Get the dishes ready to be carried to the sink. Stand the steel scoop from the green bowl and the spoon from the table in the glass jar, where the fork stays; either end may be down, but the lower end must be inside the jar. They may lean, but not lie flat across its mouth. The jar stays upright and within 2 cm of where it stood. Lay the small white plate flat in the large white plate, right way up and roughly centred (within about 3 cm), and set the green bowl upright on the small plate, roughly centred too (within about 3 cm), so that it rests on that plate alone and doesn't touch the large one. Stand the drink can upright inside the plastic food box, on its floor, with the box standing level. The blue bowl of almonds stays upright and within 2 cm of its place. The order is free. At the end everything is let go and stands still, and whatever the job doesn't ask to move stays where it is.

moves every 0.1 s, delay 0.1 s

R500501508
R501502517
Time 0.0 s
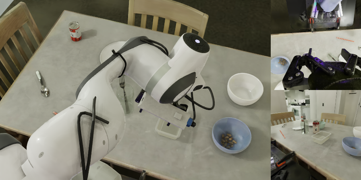C553 R518725391477597500410479538088e454641303

R502508539500499497500
R504514560500499495500
R505519576500499494500
R506523584499499494500
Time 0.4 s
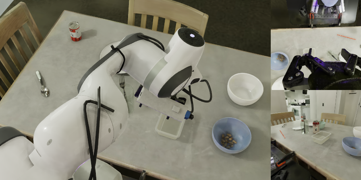C553 R518728401481598501408482536088e457638308

R508526586498500494500
R510528586498500494500
R510532586498500494500
R510534585499500494500
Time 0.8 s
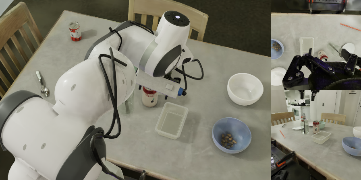C553 R518735424488599501407489534088e466632326

R510540582499500494500
R510545580499500494500
R510553574499500495500
R509559570499500495500
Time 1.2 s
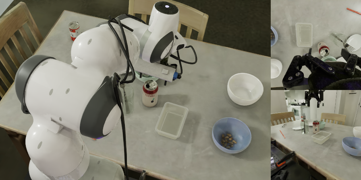C553 R520747446495600500405495532088e472632349

R508557561499500496500
R507553554500501497500
R506539542
R506526533
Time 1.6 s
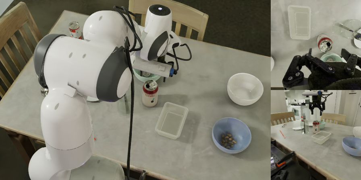C553 R521764461500600499405500531088e476637370

R505512522
R503502515
R501497510
R500496508
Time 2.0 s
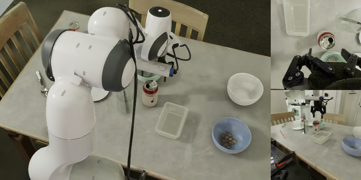C553 R522770466500600498405501531088e477640377

R500496507
R499497506
R499498505
R499499503
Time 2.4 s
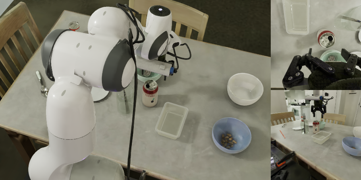C553 R522769467500600500405500531088e477640377

hold
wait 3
R495504493
R489508486
R488527483
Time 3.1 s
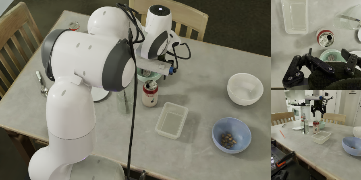C553 R522769468500600500405500532088e477640378

R489544482
R492548485
R496545490
R498529494
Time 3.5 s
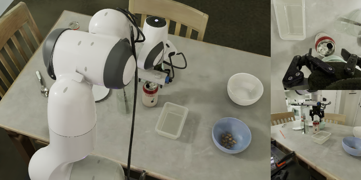C553 R519780464500600500406500533088e477642380

R500514497
R501503498
R501498498
R501497498
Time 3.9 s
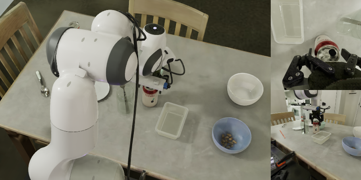C553 R518786464500600499406500534088e478644384

R501497498
R500497498
R500497497
R499497498
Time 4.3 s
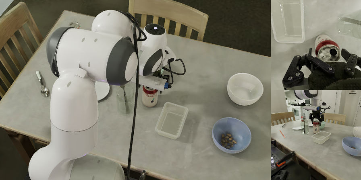C553 R519786464500600500405500533088e478644384

R498497498
R498498498
R498499497
R498499497
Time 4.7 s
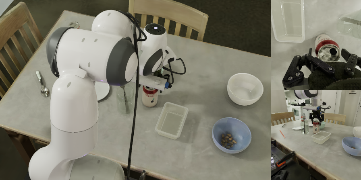C553 R519785464500600500405500532088e478644384

R499500498
hold
hold
hold
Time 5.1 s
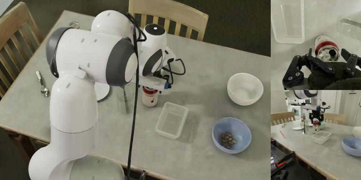C553 R518785463500600500405500532088e478644383

hold
R500500501500500499460
R500500500500500499460
R500500500500500499460
R500500500499500499460
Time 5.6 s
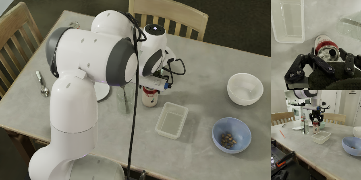C553 R519785463500600500405500532071e478644383

R500500500499500499460
R500500500499500499460
R500493500499500499460
R500486500
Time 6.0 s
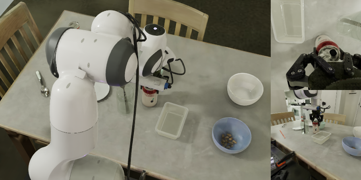C553 R518785463500600500405500532066e478643383

R501467499
R502449497
R508437487
R514431478
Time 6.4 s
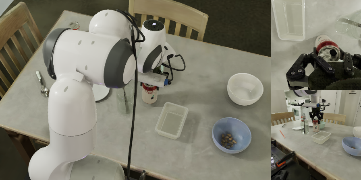C553 R519778464501600501405501531066e477641379

R526446462
R534464448
R539485437
R541498433
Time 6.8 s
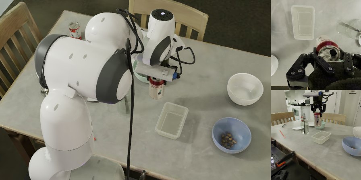C553 R526763456502600501406501533066e476636367

R536507440
R531510450
R522509467
R516507478
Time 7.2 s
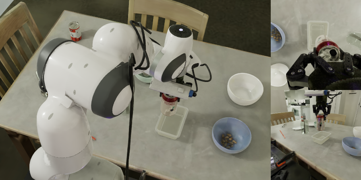C553 R537766438500600499406500534066e477634360

R510503490
R507499496
R506497499
R506496500
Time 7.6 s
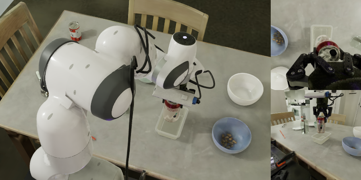C553 R539768434500600499406500533066e478634359

R506496500
R506496500
R505497499
R505497499
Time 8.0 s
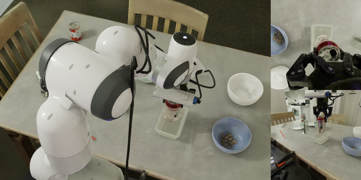C553 R539768434500600499405501532066e478634359

R503498500
hold
hold
hold
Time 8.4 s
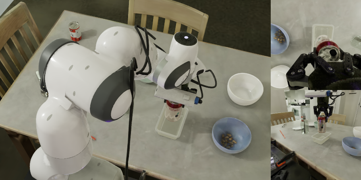C553 R540767434501600500405501532066e478634359

hold
R500508501
R500516501
R500529501
R499541500
R499546501
R499547502
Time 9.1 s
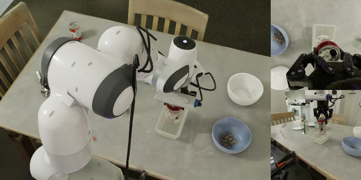C553 R541772433502600500405502531066e479635362

R499539503
R499532504
R499521504
R500513504
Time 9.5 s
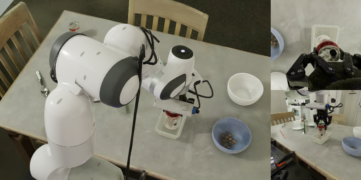C553 R540782433502600499405502531066e481637369

R500508504
R501506504
R500506504501501502523
R501505503501501501523
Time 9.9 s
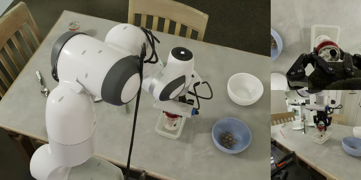C553 R540783433501600499405501531066e482638370

R501504503500500501523
R501503502500500500515
R500503501499500500506
hold
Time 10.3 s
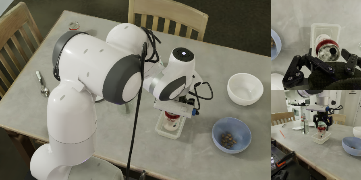C553 R540784434501600500405501532088e483639371

hold
hold
hold
hold
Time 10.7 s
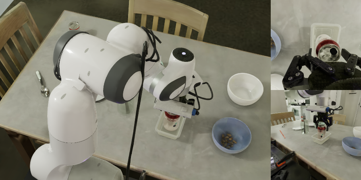C553 R541785434501600500405501532088e483639372

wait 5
R499491499
R499483499
R499461499
R498441497
R490432511500499498500
R481432524500499496500
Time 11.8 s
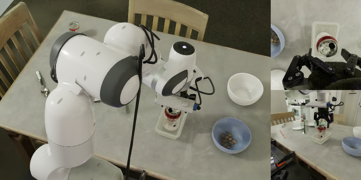C553 R541777436502600499405502531088e481637368

R469450542499498492491
R461468555497497489491
R456483562496497487489
R455492565495497486495
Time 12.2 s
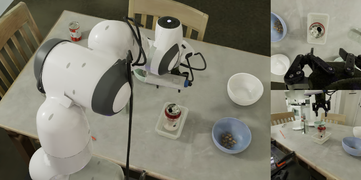C553 R533761449511599500405510529078e476634361

R454496562494497485489
R453498560494497485493
R449500555494497484483
R445500551494497484488
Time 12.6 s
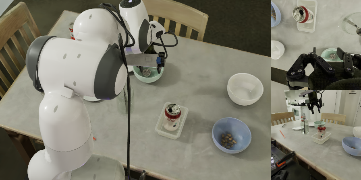C553 R517758468525597498406525524065e472636369

R440501544495497484480
R436501540495498484489
R434505534495498483478
R432509530495498482488
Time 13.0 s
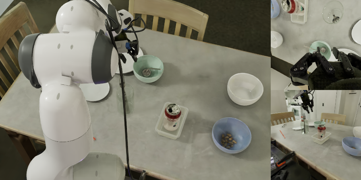C553 R493758482541591496411541519043e464640379

R432518523495497482481
R432525518495497482490
R434534511495497482493
R436540505495497481500
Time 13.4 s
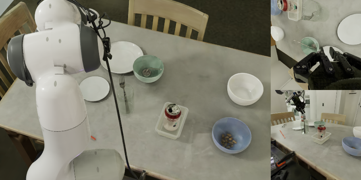C553 R473762487554584495417554514024e456646387

R440546499496497481500
R442550494496497482500
R445552491496497482500
R447552490496497482500
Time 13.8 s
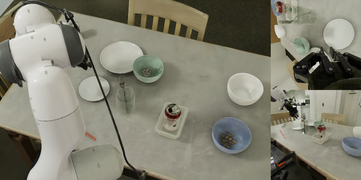C553 R452775485567574495427568509025e443656396

R453547492497498484500
R458542493498498485500
R470531497498499488500
R480521500498499491500
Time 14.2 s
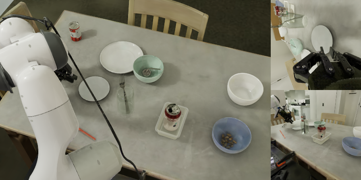C553 R436790480577563496437577505025e431669402

R491510503499500494500
R499503504499500496500
R503499503499501497500
R503497502
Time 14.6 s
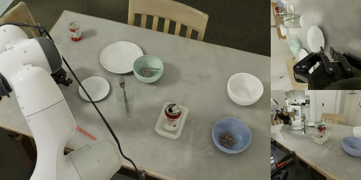C553 R432794480580560496440580504025e426676403

R504498501
R504499500
R503501499
R502501500
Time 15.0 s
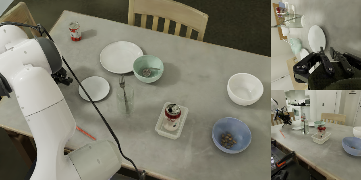C553 R432793481581559495441581504025e426677404

hold
hold
hold
hold
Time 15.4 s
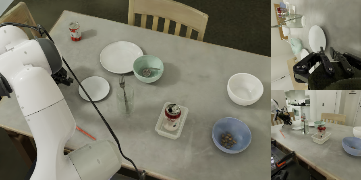C553 R433794481581558495442582504025e426678404

hold
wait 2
R504504499
R508508499
R513514498
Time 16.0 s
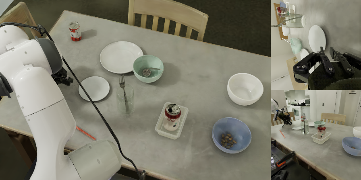C553 R433794481581558495442581503025e426678404

R517520497
R516521498
R514520498
R512516499502499502500
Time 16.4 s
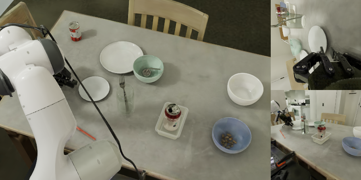C553 R437798480582557493443582502025e427679406

R511512499503499502500
R512508500503499502500
R513505499503499502500
R512504499503500502500
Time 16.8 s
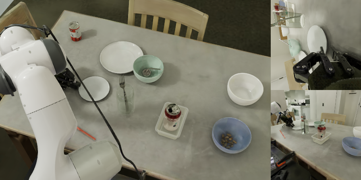C553 R441800480582557493443582501025e428680407

R511504497503500502500
R509504496503500502500
R506504496503500503500
R505504496503500503500
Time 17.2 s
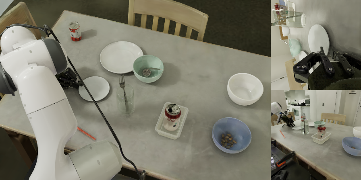C553 R443800481582556493444583502025e428680407

R504504496503500503500
R504504496503500503476
R504504496503500503476
R503503496502500502479
